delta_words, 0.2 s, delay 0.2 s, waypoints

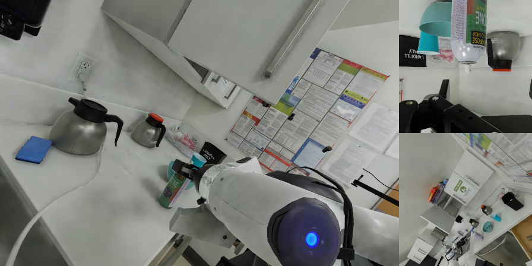R 88 172 438, -17 37 91, -98 3 -19, 89. Camera 381, 9 15 98, 85 -53 0

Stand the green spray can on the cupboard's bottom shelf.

R right 10 down 51 away 40 tipleft 2
